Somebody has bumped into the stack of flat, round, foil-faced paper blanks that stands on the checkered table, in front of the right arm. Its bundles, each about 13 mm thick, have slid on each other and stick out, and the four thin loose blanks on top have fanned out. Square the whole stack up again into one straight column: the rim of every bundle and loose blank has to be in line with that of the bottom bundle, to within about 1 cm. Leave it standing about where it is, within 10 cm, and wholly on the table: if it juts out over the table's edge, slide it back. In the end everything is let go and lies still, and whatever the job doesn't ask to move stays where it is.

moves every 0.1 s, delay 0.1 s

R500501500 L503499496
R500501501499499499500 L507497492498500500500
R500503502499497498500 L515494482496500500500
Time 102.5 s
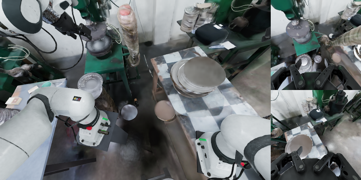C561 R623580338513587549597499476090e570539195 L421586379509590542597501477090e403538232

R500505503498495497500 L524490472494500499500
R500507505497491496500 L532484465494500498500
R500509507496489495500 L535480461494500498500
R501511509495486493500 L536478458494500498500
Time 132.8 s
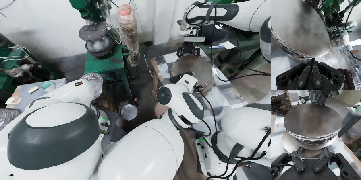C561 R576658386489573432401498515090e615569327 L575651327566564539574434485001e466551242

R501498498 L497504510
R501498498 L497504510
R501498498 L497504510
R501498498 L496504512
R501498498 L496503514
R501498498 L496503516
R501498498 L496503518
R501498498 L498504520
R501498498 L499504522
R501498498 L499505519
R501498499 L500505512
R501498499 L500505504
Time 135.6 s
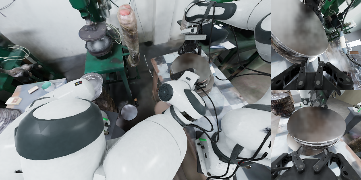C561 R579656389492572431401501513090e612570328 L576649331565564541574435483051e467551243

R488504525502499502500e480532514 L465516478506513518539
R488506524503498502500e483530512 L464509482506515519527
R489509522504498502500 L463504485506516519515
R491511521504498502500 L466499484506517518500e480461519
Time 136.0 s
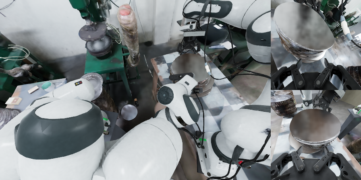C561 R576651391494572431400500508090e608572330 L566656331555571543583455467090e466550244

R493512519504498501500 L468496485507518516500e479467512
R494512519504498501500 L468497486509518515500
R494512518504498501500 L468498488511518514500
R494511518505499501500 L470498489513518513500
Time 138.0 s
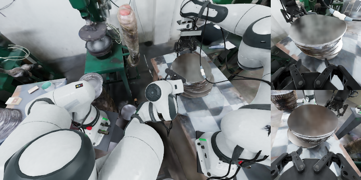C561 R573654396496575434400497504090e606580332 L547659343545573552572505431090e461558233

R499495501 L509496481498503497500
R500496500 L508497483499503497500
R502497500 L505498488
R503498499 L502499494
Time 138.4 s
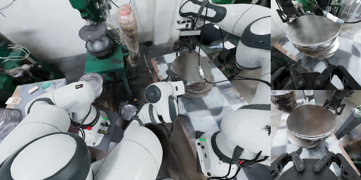C561 R571653396496576435400498503090e605580332 L549658338549572550570502429090e460558232

R504498499
R504499499 L497501505
R504500499 L497501505
R504501499 L497502505
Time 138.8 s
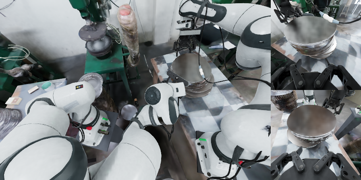C561 R572652397497576435400498503090e605580332 L550658338549572550570502428090e459559231

R503501499 L497502503
R502501498 L497502502
L498502501
hold
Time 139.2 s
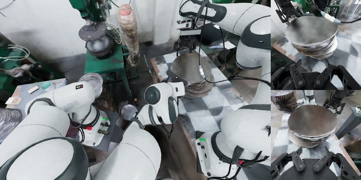C561 R572653397497576435400499503090e605579332 L549658338549572550570503428090e459559231

hold
hold
hold
hold
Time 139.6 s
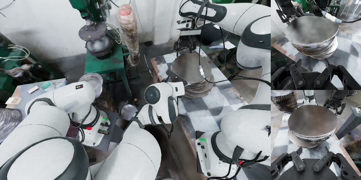C561 R573652396498576435400499502090e605579332 L549658339549572550570502429090e459559231

hold
hold
R498501502
R498501502
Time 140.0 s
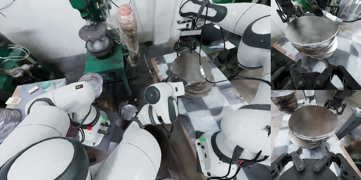C561 R573652396498576435400499502090e606579332 L549658338549572550570502428090e459559231

R498501502
R498501502
R498501502
R498500501
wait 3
R499500493 L506499504
R500500486 L511499509
R501500481 L515499512
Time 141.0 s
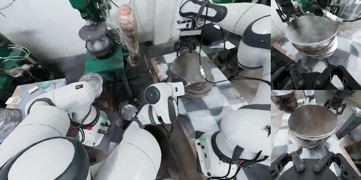C561 R572653396497576435400498502090e607578332 L549658339548572550570502429090e460559231

R503499478 L518500513
R502497482 L516500510
R500495483 L514500509
R497494485501502498500 L513500507
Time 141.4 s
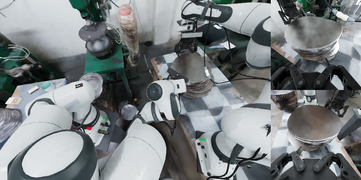C561 R574654391498576434400497500090e612576330 L552658343549572550571501430090e463559234

R496495488501502498500 L511500504
R496495488501502498500e518499493 L509500504
R498495487e518500493 L508500504
R500496486 L507500505
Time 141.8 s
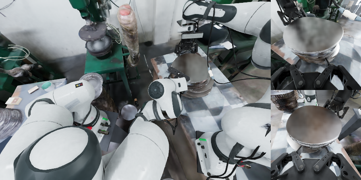C561 R573653389497576435400497501090e616575328 L553658344549572550571500430090e464559235

R502498487 L507500505
R503500489 L506500505
R503501491 L506500504
R502501493500501497500 L506500503
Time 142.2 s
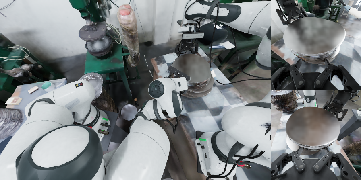C561 R573652388496576435400496502090e619574327 L553658344549572549571500429090e465559235

R502501493500501497500 L506500503
R502501494500501497500 L506500503
R502502494 L505500503
R502502496 L504500504
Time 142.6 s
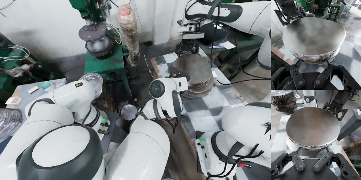C561 R573652387497577436400498503090e620574326 L554658344549572549570502428090e465559235

R501503497 L503500504
R501503499 L502500504
R501503499 L502500504
R501503499 L502500504
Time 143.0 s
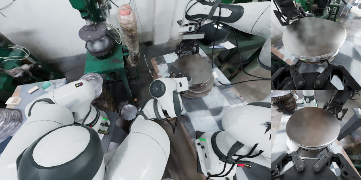C561 R574652386497577436400499503090e620574326 L554658344549572549569502428090e465560235

R501503499 L502500504
R501503499 L502500504
R501502499 L502500504
R501502499 L502500504
R501502499 L502500504
R501502499 L502500504
R501502499 L502500504
R501502513 L495500497
R501502527 L488500490
R512507531498508500500 L483500489500501500500
R520510533499516501500 L478501488500504500500
R528511530500523502500 L476501491500506499500e477511476
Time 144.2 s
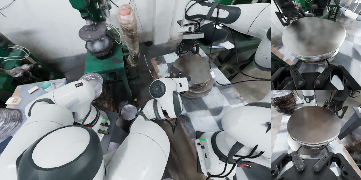C561 R576655390496576435400501507090e620577327 L554659343549573548569502427090e464560234

R534509524500527502500 L476499494500508499500
R536507519501530503500 L479497497501509499500
R534506516501531504500 L482496499501509499500
R532505511502531505500 L484496499501508499500
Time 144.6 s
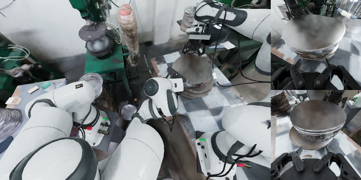C561 R590660393481576437405502532090e626581325 L550660343552573544562502422090e462563231

R529505506502530504500 L485496498501507498500
R517501504502522503500 L486495496501505498500
R512500500502520503500 L487495495501504498500
R508498500502518503500 L488496494500503498500
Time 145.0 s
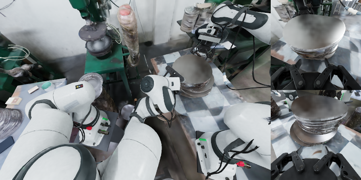C561 R600663392465575444416501554090e638583317 L549660344554573542558503419090e461565229

R506497500502517502500e521486478 L488496494500503498500
R505496501502514502500e516486482 L488496494500503498500
R506495501502512502500 L488496495500503498500
R507494501501511501500 L488496494500502498500
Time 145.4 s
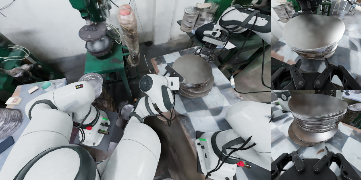C561 R603666390457575450424499565090e645582311 L548660345555573540557503418090e461566229

R506493502501510500500 L488496494500502498500
R507493503502510500500 L489496494
R507493504502509500500 L489496494500502498500
R507492503502509500500 L489496495
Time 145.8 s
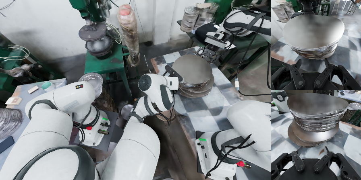C561 R605667388453574453429499570090e649582307 L547660344556573539556502417090e460565228

R508492503502509499500 L492498496
R506491505502507499500 L495499498
R504490506501505499500
R502490508501504500500 L501501502
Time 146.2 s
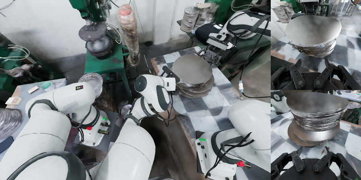C561 R606667386451574455432499573090e651582304 L545659343557572539555502416090e458565227

R501490510502503500500 L502501503
R501490511502503499500 L502501502
R502490511502503499500 L502501502
R504491509 L502501502
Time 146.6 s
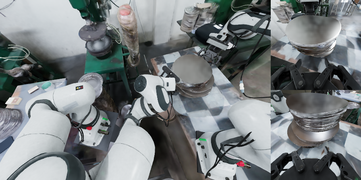C561 R605666387449574456433498574090e652581304 L545659343557572539555502416090e457565227

R504494506 L502501502e503504500
R503498504 L502501502e502504500
R500501503 L502501501
R499502502 L502500501
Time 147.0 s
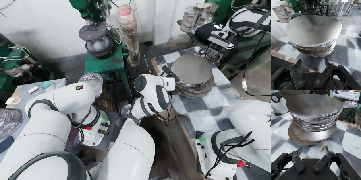C561 R607664388450576458435499576090e651578304 L545659343557573539555502416090e458566227

R499503501 L502500500
R500502501 L503500499
L502500499
hold
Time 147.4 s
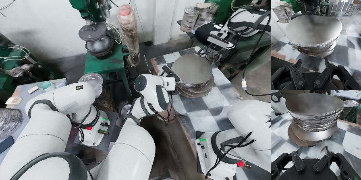C561 R606665388451576457434500575090e650577304 L545659343557572539554502416090e458566227

hold
hold
hold
hold
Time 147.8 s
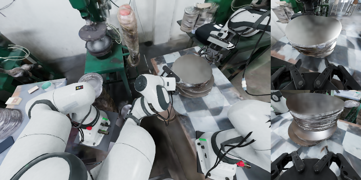C561 R607665388451576457434499575090e650577304 L545659343557572539555502416090e458566226

hold
R498500500
R498500500
R498500500
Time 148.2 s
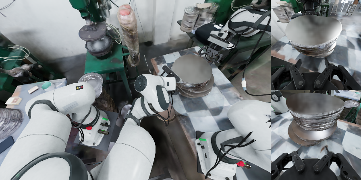C561 R607665388450576457434499575090e650578304 L545659343557572539555502416090e458566226

R498499500
R499498500
R499498500
R500498499
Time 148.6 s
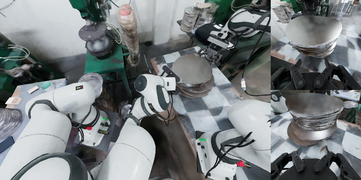C561 R606665389450575458434498575090e650578304 L545659343557572539555502416090e458567226

hold
R501499498
R501500498
R501500498
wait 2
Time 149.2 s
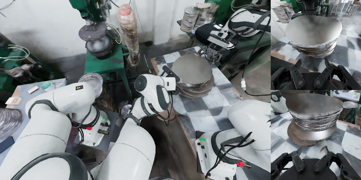C561 R606665389450575458434498575090e650578304 L545659343557572539555502416090e458567227

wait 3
R495500496 L506500504
R490500491 L511500508
R486500488 L515500511
R484501485 L516500513
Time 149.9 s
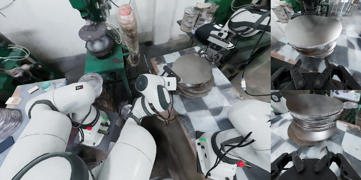C561 R605664388450575457433498574090e651578304 L547659344557573539555502416090e459567227

R487501488 L512500510
R489502490 L511501508
R490502492 L509501506
R492503494 L507500504
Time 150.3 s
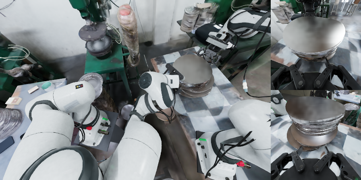C561 R602664385449574456433498574090e652578302 L550659347557573539555502417090e462568229

R493503495 L508499504
R493503496 L509498505
R495503497501502498500 L508498504
R495502496501502498500 L509497506
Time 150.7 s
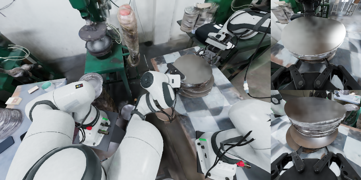C561 R601664384449574456433498574090e652578301 L552659347556573539555503416090e463568230

R495502496501502498500 L510496507
R495502497501502498500 L509496508
R496502497501502498500 L508496508
R496502497501502498500 L508496508
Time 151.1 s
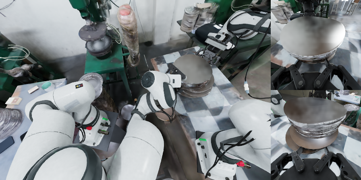C561 R600664383449574456433498574090e653577301 L552659347556573539555503416090e464568230

R496502497501502498500 L508496508
R496502497501502498500 L508496508
R496502497 L508496508
R496501496 L508496508
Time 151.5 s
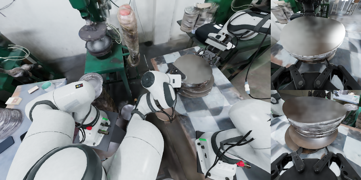C561 R600665383448574458435497576090e653577300 L552659347556573539555503416090e464568230

R496500496 L508496508
R496500496 L508496508
R496500496 L508496508
R496500496 L508496508
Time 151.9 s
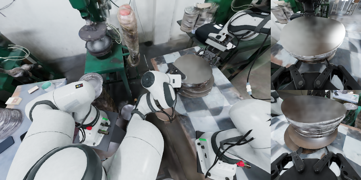C561 R600665384448575459435496576090e654577299 L552659347556573539555503416090e464568230

R496500496 L508496508
R496500496 L508496508
R498500498 L511497509
R501500499 L513497511
L516498513
L517498514
L518498514
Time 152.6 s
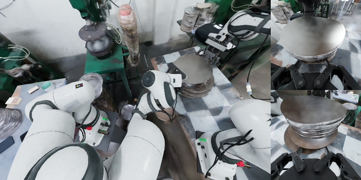C561 R600665384448575459435496576090e654577299 L553659348556573539555503416090e465568231

L518499515
L518499515
L518499515
L518499514
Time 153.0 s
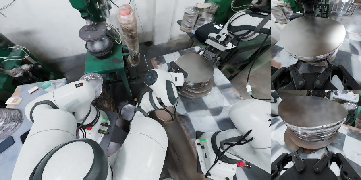C561 R600665383448575459435497576090e654576299 L556659349556573538555502416090e467568233

L518499514
L515499512
L514499511
L512499510
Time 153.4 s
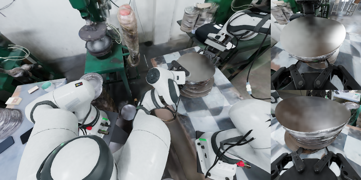C561 R600665383450575458434498575090e653576300 L558659351556573539555502416090e469569234

R501499501 L511499509
R501498501 L512499509
R501499502 L510500508
R500499502 L509500507
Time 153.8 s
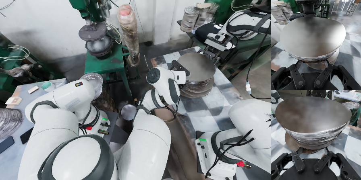C561 R600665383450575457434499575090e653576300 L558659351556573539555502416090e469569234

R500499502 L509500507
R500499502 L509500507
R500500502 L509500507
R500500502 L509500507
R500500502 L509500507
L509500507
L509500507
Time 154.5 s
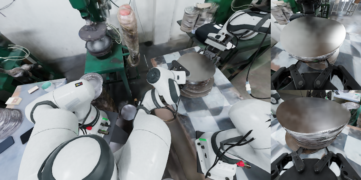C561 R601664383449575457434499575090e653576300 L558659351556573539555502416090e469569234

L509500507
L509500507
L509500507
L509500507
L509500507
L509500507
L512498509
L515496510
L517496511
L518496512
L519497512
L519497512
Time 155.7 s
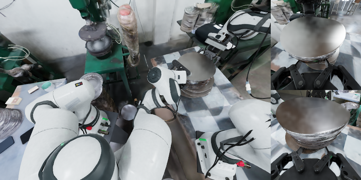C561 R601664383449575457434499576090e653576300 L559659352556574539555502417090e469569235

L517497511
L515497509
L510498506
L506499504
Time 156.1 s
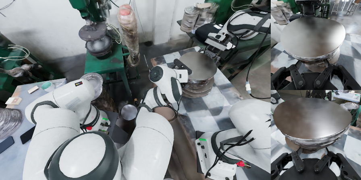C561 R601664383449575457434498575090e653576300 L561659353556573539555502417090e471570235

L503500502
L500501501
L499501500
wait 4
R507500506 L492501495
R515500513 L484501490
R527502509500507500500 L477501486501501498460
R537505503499515500500 L472498482501501498460
R542508490498521500500 L468495490503508502460
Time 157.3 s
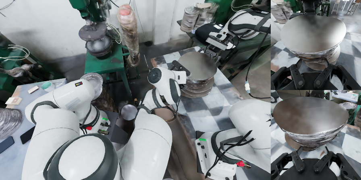C561 R605665386447575460438497578090e654577298 L557661351555574539556502417073e469570234

R541508480497526501500 L465495500505514506460
R534507471497528502500 L470494514507519509460
R526506464497527502500 L474494525508521510460
R517505462497525502500e519480438 L481495531510523511470e513517506
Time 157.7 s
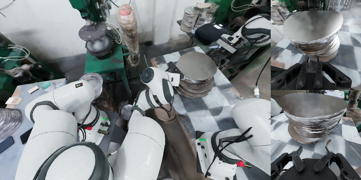C561 R617668382437574475459497591090e661577286 L549661352555576535542511410017e467571232

R511504461497524501500e514477441 L485498534511523512484e518522509
R507503462496521500500 L488499536512524511495
R507504460496520498500 L490500537514524511500
R506504461495517498500 L494500537515524510500
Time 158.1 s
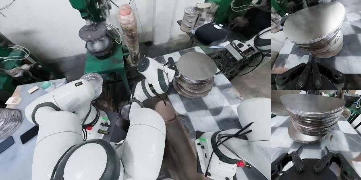C561 R620669375429570490481495598090e666577270 L544662362553579531519525405001e473577235

R505504462495516497500 L500499537515524509500
R504504465495514497500 L506498536516524507500
R504504467495514497500 L510498537516524506500
R503504470495512497500 L514497537516524503500e522514527
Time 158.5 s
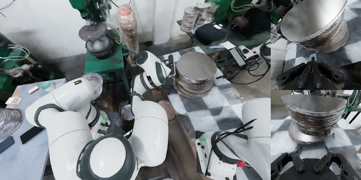C561 R621670368427569501496495600090e667575258 L542664373551580531495539408001e479584241

R503504473495510497500 L516496534515522501500e521507528
R503503477495507497500 L516494527512518500500
R504503481496505496500 L516494521510516498500
R504503484496504496500 L516493516509514497500e511491519
